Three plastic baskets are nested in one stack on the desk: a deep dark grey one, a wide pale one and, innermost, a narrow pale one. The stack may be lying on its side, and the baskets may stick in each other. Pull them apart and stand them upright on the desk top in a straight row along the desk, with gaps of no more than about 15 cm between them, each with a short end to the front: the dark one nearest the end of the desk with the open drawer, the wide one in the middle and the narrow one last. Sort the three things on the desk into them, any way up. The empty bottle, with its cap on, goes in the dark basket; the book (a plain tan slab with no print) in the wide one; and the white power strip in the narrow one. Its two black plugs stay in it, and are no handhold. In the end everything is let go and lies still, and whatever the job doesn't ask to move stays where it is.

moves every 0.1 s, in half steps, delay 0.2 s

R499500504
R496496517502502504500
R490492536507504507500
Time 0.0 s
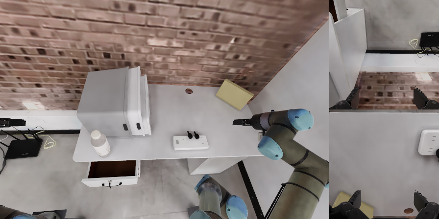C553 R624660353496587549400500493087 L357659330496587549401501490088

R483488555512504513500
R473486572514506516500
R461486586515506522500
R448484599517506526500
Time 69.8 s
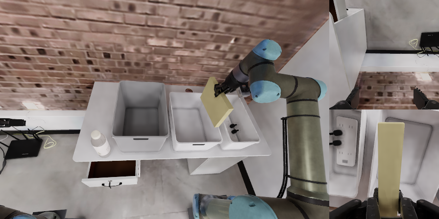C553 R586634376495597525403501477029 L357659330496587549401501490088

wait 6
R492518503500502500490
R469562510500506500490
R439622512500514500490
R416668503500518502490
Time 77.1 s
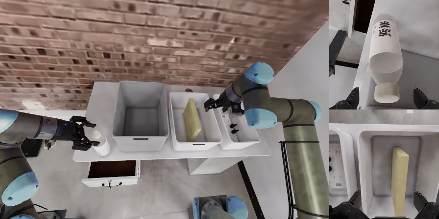C553 R580643356498597525400500492087 L446661324565571528460500592088

L500500500500498500460
L500500500500498500460
L500500500500500500460
L500502500500500500460
L500502500500500500460
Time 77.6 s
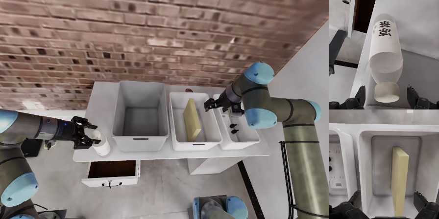C553 R580643356498597525400500492087 L446660324564571529460500591062

L500500500500500500460
L500500500500500500460
L500500500500500500461
L500500500500500500461
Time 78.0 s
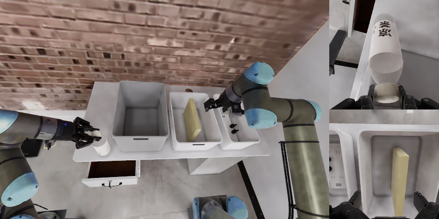C553 R580643356498597525400500492087 L446661324565571529460500592040

hold
hold
hold
hold
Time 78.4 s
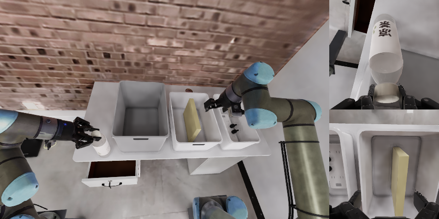C553 R580643356498597525400500492087 L446661324565571528460500592040

L500488500
L500476500
L500466500
L500466500
L500478500
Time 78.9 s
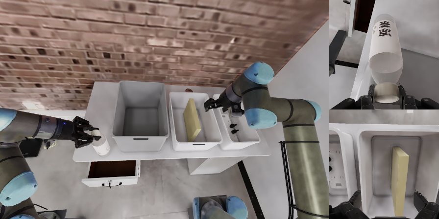C553 R580643356498597525400500492087 L446658324565571528460500592040

L500490500
hold
hold
L502486502
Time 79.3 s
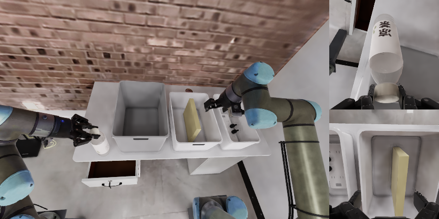C553 R580643356498597525400500492087 L446655324565571528460500592040

L506448501
L508396501
L505352495500498500490
L498324486
L491314475502496500490
L480320468
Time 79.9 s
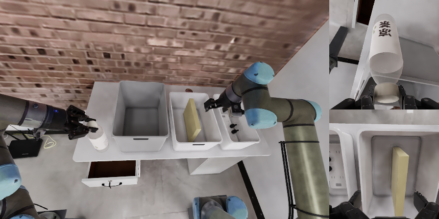C553 R580643356498597525400500492087 L447636323564571529459500591040

L473342465
L472376467500498498490
L481422476
L491466489
